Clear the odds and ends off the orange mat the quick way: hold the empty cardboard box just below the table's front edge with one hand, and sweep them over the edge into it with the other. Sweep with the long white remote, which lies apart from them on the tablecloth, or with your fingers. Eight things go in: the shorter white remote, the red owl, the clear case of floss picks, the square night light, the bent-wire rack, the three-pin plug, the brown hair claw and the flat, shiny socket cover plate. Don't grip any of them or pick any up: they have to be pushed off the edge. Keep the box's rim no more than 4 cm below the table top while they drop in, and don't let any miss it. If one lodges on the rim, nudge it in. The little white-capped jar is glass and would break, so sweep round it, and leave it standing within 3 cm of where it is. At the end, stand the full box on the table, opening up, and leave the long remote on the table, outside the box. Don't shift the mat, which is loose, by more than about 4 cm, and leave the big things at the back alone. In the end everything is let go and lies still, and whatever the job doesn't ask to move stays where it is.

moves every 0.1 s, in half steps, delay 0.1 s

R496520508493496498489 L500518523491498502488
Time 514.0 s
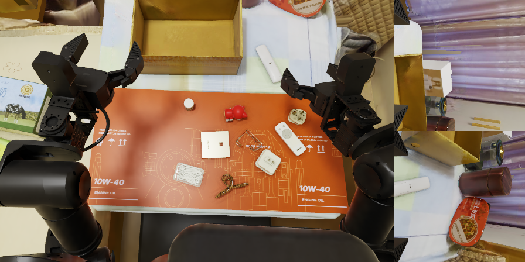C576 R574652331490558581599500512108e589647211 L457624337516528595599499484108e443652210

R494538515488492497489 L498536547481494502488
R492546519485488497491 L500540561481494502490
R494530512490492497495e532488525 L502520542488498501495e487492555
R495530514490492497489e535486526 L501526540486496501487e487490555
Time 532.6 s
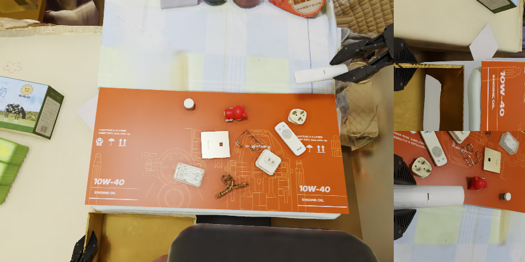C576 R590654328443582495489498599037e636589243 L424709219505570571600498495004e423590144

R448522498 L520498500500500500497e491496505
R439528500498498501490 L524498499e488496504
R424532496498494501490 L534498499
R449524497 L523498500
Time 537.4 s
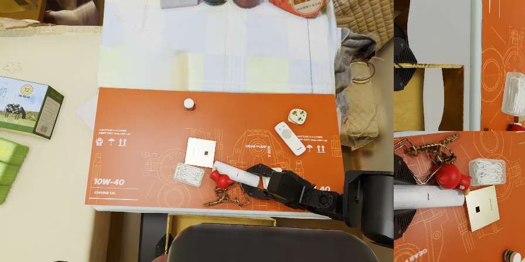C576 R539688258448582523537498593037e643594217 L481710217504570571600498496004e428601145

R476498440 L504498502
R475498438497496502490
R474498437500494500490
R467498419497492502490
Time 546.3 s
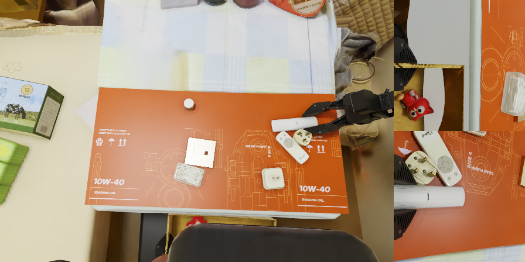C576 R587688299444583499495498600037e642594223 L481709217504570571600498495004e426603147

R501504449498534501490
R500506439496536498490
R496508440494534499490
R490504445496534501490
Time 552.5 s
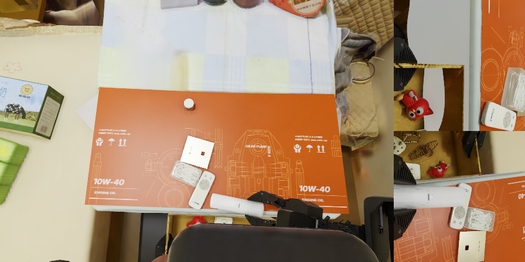C576 R537673240447584512520499598037e646582214 L481709217504570571600498496004e425603147

R491502527 L488500501501502502497
R480504556 L476500501
R473500576 L468500502
R473498579 L470500501
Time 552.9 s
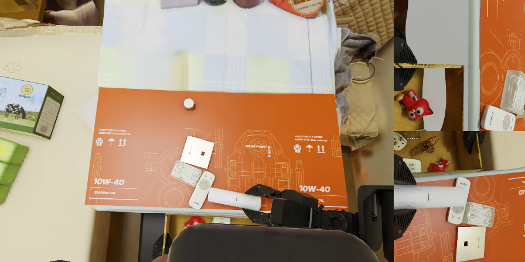C576 R536674246447584511520500598037e645588217 L478709218505570571600499495004e424602147

R473500579 L472500499
R473500579503498500490 L470500501
R473500576 L470500501
R473500576 L470500501
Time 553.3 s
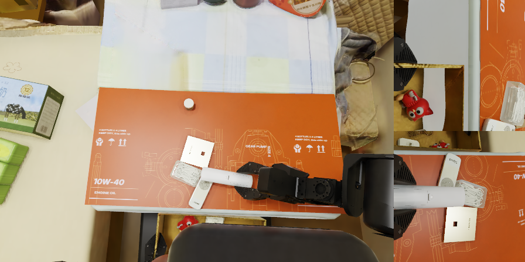C576 R530675262447584511519499598037e639601226 L472709218505570571600499495004e420601149

R474502574501498502490 L471498505
R474502574 L471500505
R475502575 L471500505
R475502572 L470500503
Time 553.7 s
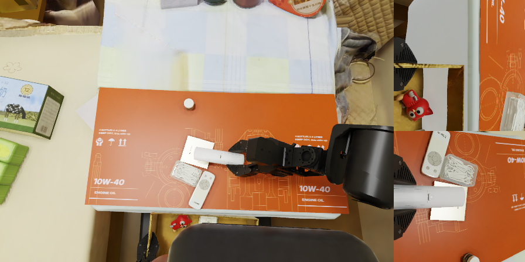C576 R525675276447584510518500598036e633608235 L466709219505570571600499495004e417599150

R475502572503498500490 L470500503
R475504572 L470500503
R476504570 L471498505
R478514566 L481500502
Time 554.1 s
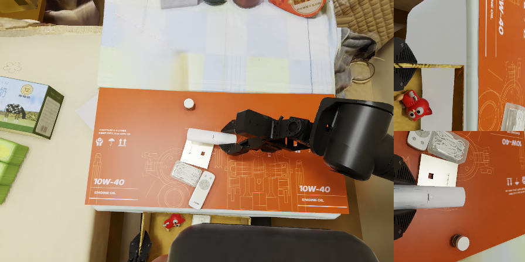C576 R521676290447584510517499599036e626612243 L461709219505570571600499495004e414598151

R478526560 L493500501
R485546537
R492562516
R499554498
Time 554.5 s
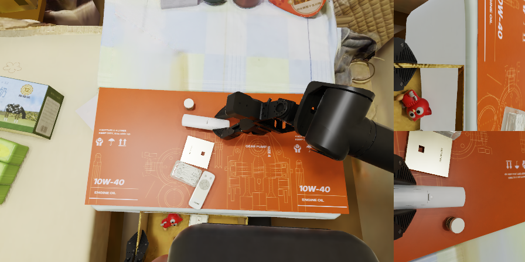C576 R518684300446584512517497598036e621614247 L460709220505570572600499495004e413598152

R499536493
R494514467
R490506439
R487502419
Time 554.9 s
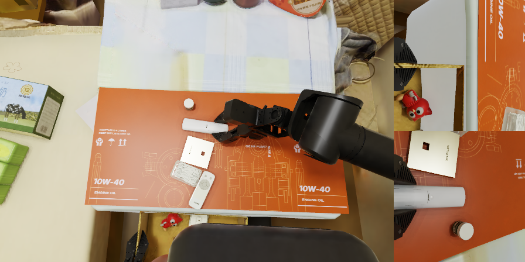C576 R517688294447584511517498598036e621616245 L460709219505570571600499495004e413598152

R493500445
R491500443
R492500435
R489502417
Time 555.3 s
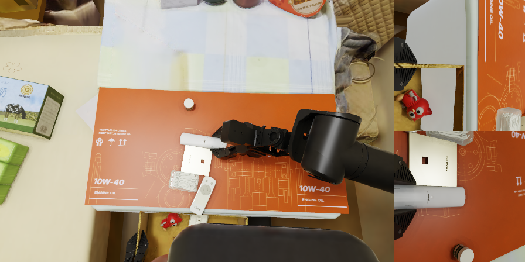C576 R516688284447584512518497598036e623618241 L460709219505570571600499495004e413598152

R493502442e502516470
R493502442498496501490e501516472
R490500435
R487500419
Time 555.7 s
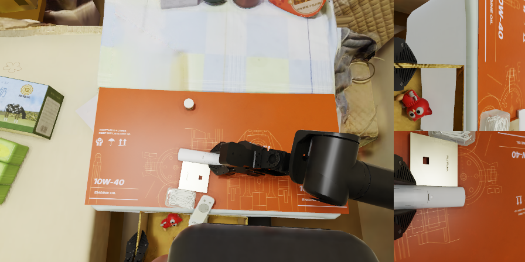C576 R514688273446584511517497599036e624620235 L460709219505570571600499495004e413598152

R492502441
R493502439497496500490
R493502432
R489500417
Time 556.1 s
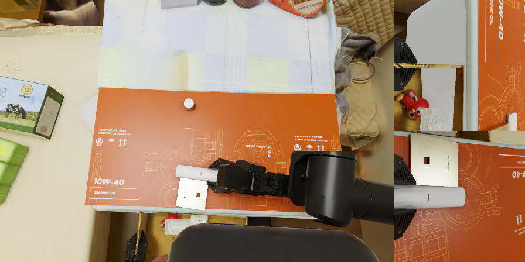C576 R513688259447584510515498599036e624623230 L460709219505570571600499495004e413598152

R490500442
R489500440498496501490
R491498433
R489498415497494502490
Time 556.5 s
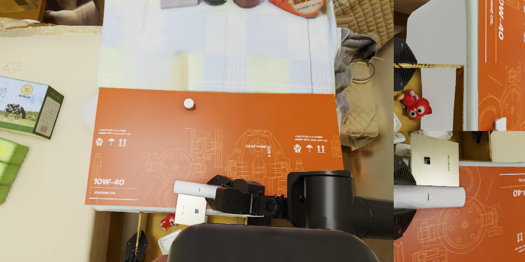C576 R511688247447584510514497599036e624625226 L460709219504570571600499495004e413598152

R492500441
R501476484
R507454515
R502446529503498500490e497494528
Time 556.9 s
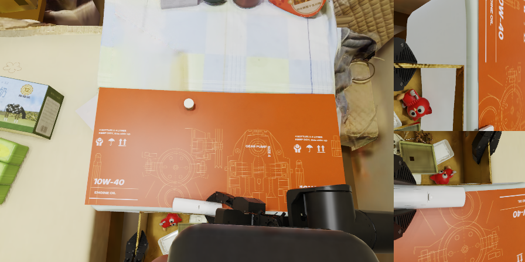C576 R512684241446584507512499599036e624625224 L460709219504570571600499495004e413598152

R499468518e498492530
R499474521
R501474514
R499472516
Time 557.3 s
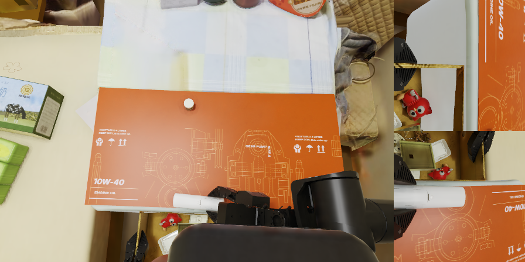C576 R513679243447584506511499599036e623624229 L460709219504570571600499495004e413598152

R498476514e505482526
R499482508e509476531
R505488516
R503488510
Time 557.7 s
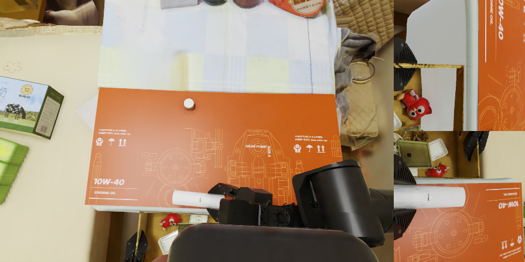C576 R512675245446584507511499599036e623622233 L460709219504570571600499495004e413598152

R503486510
R499486508e508476524
R498492507e510476523
R503502508
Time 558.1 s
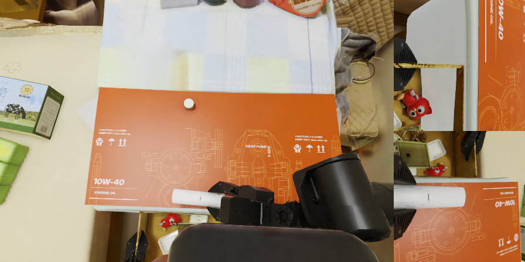C576 R512672246446584507511499599036e624621235 L460709219504570571600499495004e413598152

hold
hold
hold
R507500512500502500490 L472500499
R515500526500506500490 L440500498
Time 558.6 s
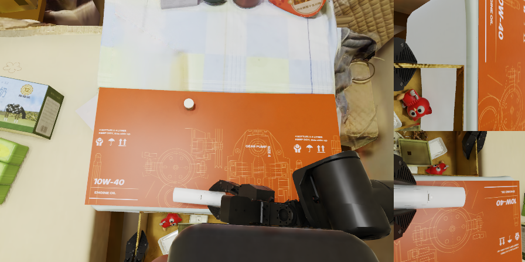C576 R513672247446584507511499599036e625618236 L459709220505570572600498495004e412597153

R520502535500510500490 L421502496
R512502526500508500490 L448502495
R514502525502508499490e515476503 L449502494
R514500527500510500490e518472504 L437502494
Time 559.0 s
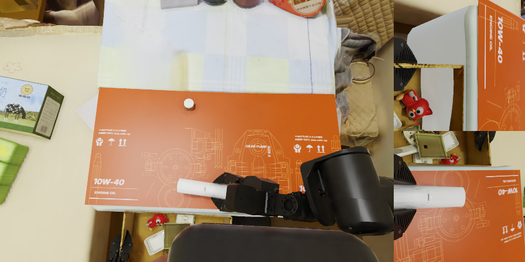C576 R515673252446584510516499599036e628616236 L448709219505570572600498495004e407595155

R521502534502510499490 L419504494
R514502525500506500490 L446502496
R513502523500508500490 L448500495
R516500531502510499490 L436496496
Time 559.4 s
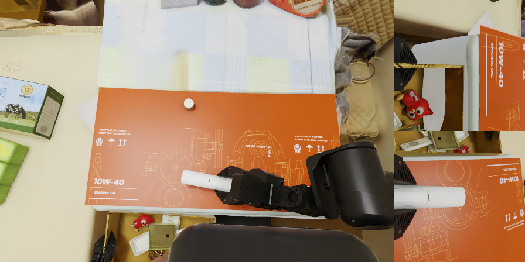C576 R518673257447584513522499597036e631611235 L435708219505570572600498495004e403592158

R517502532500510500490 L421498496e485480509
R513500523500506500490 L448498495e494484502
R516502523500508500490 L448488495
R517502528500510500490 L438478495
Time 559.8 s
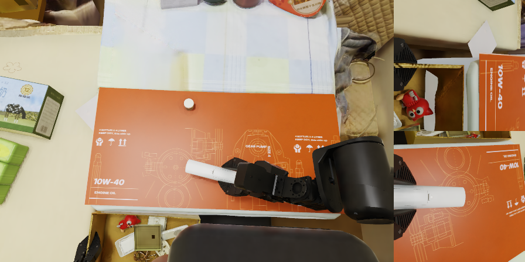C576 R521673262448584516528499596036e632609234 L423707218505570572600498495004e400589161

R519502534500512500490 L425474495
R510500520500506500490 L455484494
R513502523500506500490 L465472494
R518502529500510500490 L460454498
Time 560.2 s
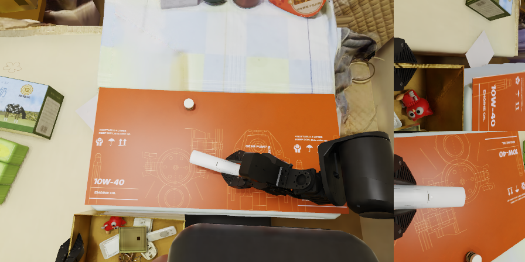C576 R524673267448584519533499594036e634607234 L413702218505570571600498495004e396583164

R521502537502512499490 L453446498
R519502531499510498490 L469440496e489436516
R517500532500510500490 L481434495e494428512
R518500536502512499490 L483428498498498501497
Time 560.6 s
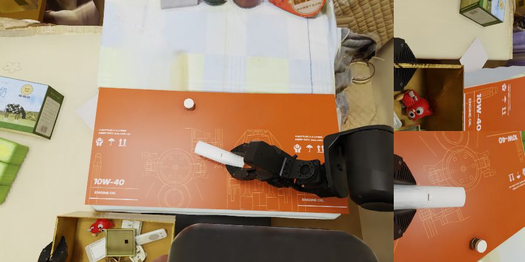C576 R527673273450584522539499592036e634606233 L407691218505570571600498494004e393574168

R513500523500508500490 L486452498
R512500521500506500490 L493452501
R515500529500508500490 L496438501
R520502535500510500490 L496426501
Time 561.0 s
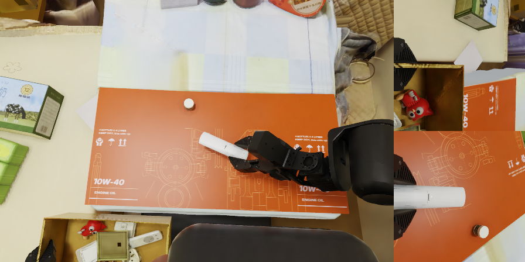C576 R530673279452584525545499589036e635605233 L406678218505570571600498495004e393562171

R514500525502508499490 L493452498
R514500525502508499490 L496454508e515448509
R516500531500510500490 L498442520e517436515
R517500535500512500490 L496440521
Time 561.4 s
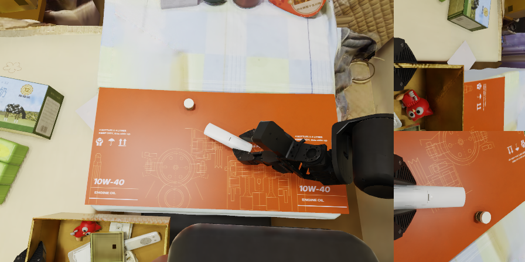C576 R533674283454584528550499587036e635605233 L405668219505570571600498495004e394552175

R522500541500512500490 L498454537
R525500549501514502490 L502462554
R524498547501514502490 L503476569
R522500538500512500490 L504492570
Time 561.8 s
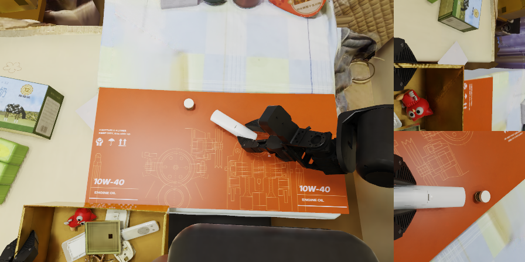C576 R538674293456584533558499581036e635604233 L406659229504570571600499496004e395542181

R520500535500512500490 L504498573e500484520
R517500535500512500490 L509498574e502486516
R513500533500510500490 L508496575
R514498535500510500490 L508498575
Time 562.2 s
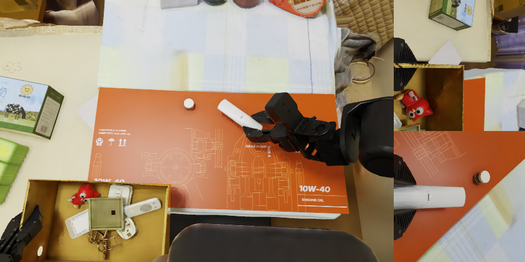C576 R542674299459584536565499576036e635604234 L407659244504570571600499496004e394539186

R510498523500506500490 L507498551
R510498523502506499490 L509498551
R514500527500508500490 L505502562
R516500533501510502490 L512498577e498502504
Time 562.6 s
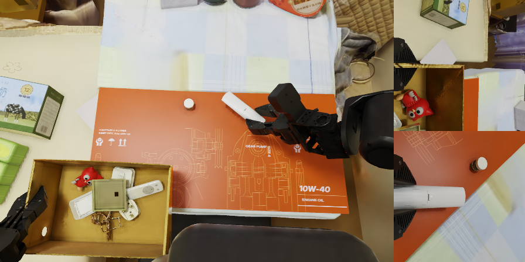C576 R544674304461584538568499573036e635604235 L408659254503571571600499496004e393539190

R511500524501508502490 L511498553e501502494
R509500521500506500490e494512502 L510492555
R512500526500508500490 L508498565
R515500532500510500490 L515496577
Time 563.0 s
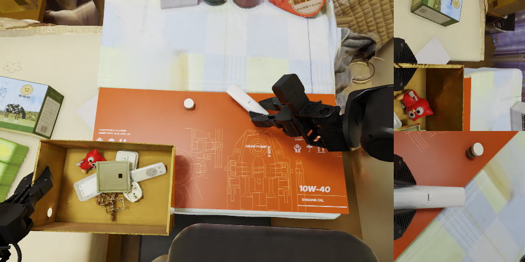C576 R547674310463584540572498569036e634606235 L410659267503571571600499496004e392540191

R509500521500508500490 L512496551
R509498521500508500490 L512496551e492514499
R514500527500508500490 L511500563e488522501
R517500535500510500490 L518492582
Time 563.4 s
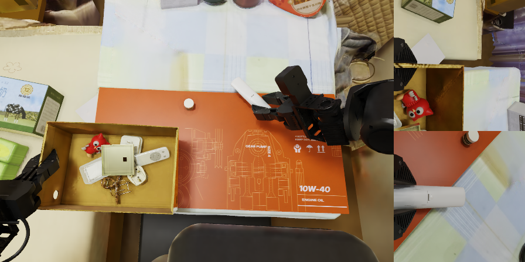C576 R550674314466584542577499564036e633607236 L412660278504571570600499496004e389543194

R510498523500506500490 L514492557
R510498523501506502490 L515494555
R514500527501508502490 L512498564
R516500533500510500490 L517492578
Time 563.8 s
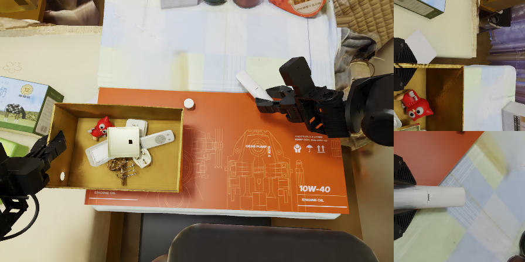C576 R552674319468584544579499561036e632607237 L415660288504571570600498496004e386548196

R508498524500508500490 L509492554e488530507
R508498524500506500490 L510494555e486536508
R512500526500508500490 L510496568
R516498533500510500490 L514490583
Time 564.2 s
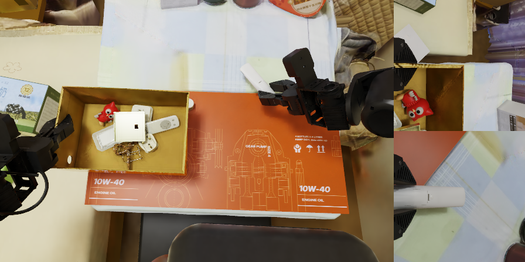C576 R555675324471584545583499556036e631608239 L418660299504571570600498496004e383555200

R510498523501506502490 L507490558
R510498523501506502490 L507492555
R514500527500510500490 L509496564
R517500532500512500490 L514490580
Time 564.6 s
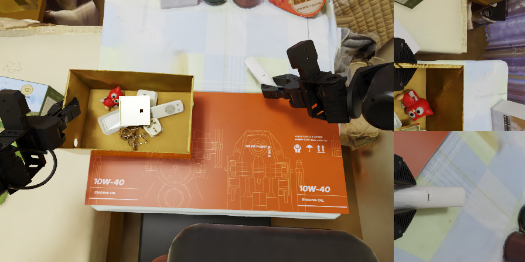C576 R558675329473584547586499551036e630609240 L422660311504571570600499495004e380562206

R509498521500506500490 L507490558
R510500523500506500490 L504490558
R512500529500508500490e486514508 L509496567
R515500532500510500490e485514509 L514488583
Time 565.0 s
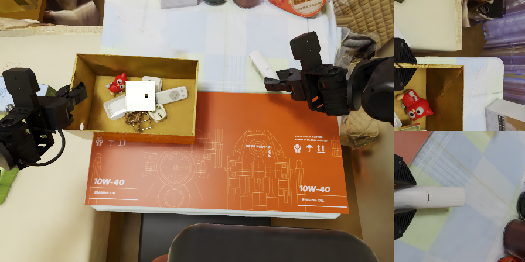C576 R561675335476584549589499546036e628610243 L425661324504571570600499495004e379571214

R509500521501508502490 L507486558
R509504518500506500490 L504488558
R510504523500506500490 L507494568
R512504526500508500490 L513488581
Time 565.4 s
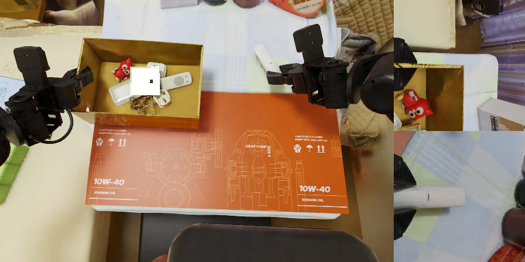C576 R563675339478584550591499542036e626611244 L428661334504571570600499495004e379579221

R508502517 L504486558
R505506514500504500490 L504488558
R507508515500504500490 L509492567
R507510515500506500490 L513486581
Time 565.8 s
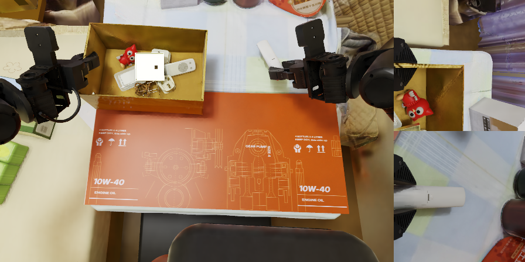C576 R565676343481584550593499538036e624612245 L431661347505571570600499494004e382588231

R504506512 L504484558
R502510509 L504486558e518508542
R503514510500502500490 L507492568e525510554
R503518510 L513490579
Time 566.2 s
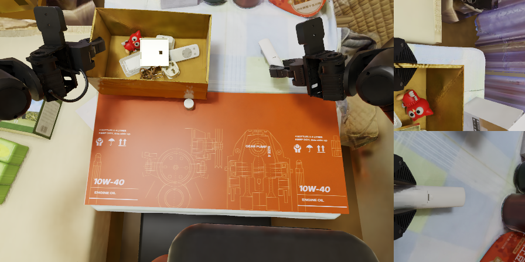C576 R566678344482584551593499536036e623613246 L433661357504571570600499495004e385593239

R502524509501502502490 L510502568
R502528506 L503516553
R500526500 L501514530
R498522497 L497516515
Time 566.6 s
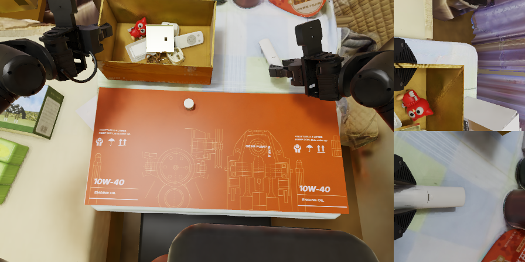C576 R567683346482584552594499535036e622614246 L436664369504571571600499495004e391597249

R497520500 L497518510
R498520497 L498522507
R498518497 L498518507
R499514498 L498512507
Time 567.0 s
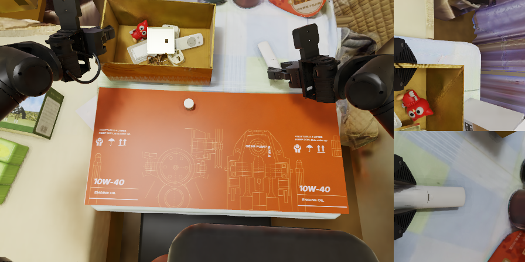C576 R567686346482584552594499534036e622615246 L436668370504571571600500495004e392599250

R499512498 L496510505
R499512498 L496510505
R499512498 L498510507
R498512497 L498508507
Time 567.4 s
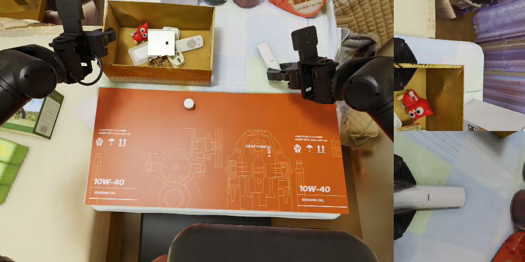C576 R567688346482584552594499534036e621615246 L437671370504570571600499495004e393600251

R499508498 L495504504
R497504500 L494502502
R497502500 L495500504
L497500502
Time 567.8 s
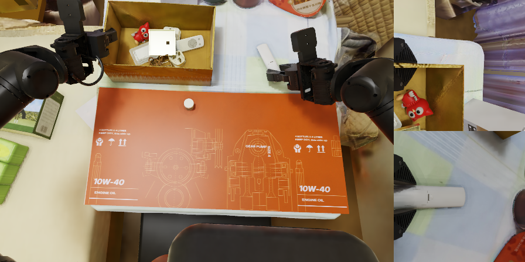C576 R567689346482584552594499535036e621616245 L437672371505570571600499495004e394600251

L496498501
L494498502
L494500502
L494500502
L494498502
L496498501
L494500502
L494498502
L494498502
L494500502
L494498502
L494498502
L494498502
L494498502
L494500502
L496498501
L496498501
L497498502
L497500502
L496498501
L496498501
R500500500500502500526 L496498501498498501540
R500500500500502500526 L497498502498498501540
R499492498500500500523 L498490501500498500534
R500484500500500500510 L499488498500498500515
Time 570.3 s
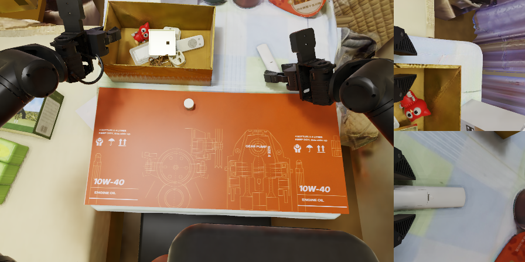C576 R567689346483584552594499534055e621616246 L437671371504570571600499496034e393600251

R499452496 L498458494498500501505
R504424495 L495430491
R504408495 L494410492
R504410492 L496414488
